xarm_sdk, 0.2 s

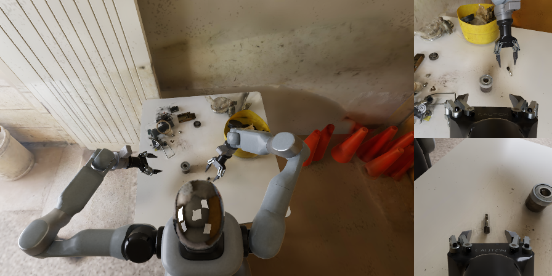R 414 -28 24, -33 47 -82, 81 59 1, 71. L 413 229 184, 27 -66 -71, -93 -38 0, 85. Camera -161 -33 1328, 53 1 -84, -1 -100 -2
right.set_servo_cartesian([414.3, -27.7, 24.0, 179.1, -34.8, 126.6])
right.set_gripper_position(597)
left.set_servo_cartesian([413.4, 229.3, 183.6, 180.0, -45.1, -67.7])
left.set_gripper_position(719)

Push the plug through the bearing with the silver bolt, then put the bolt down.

right.set_servo_cartesian([408.8, -22.9, 13.6, 179.5, -34.9, 126.5])
right.set_gripper_position(553)
left.set_servo_cartesian([413.3, 229.3, 183.5, 179.9, -45.1, -67.6])
left.set_gripper_position(720)
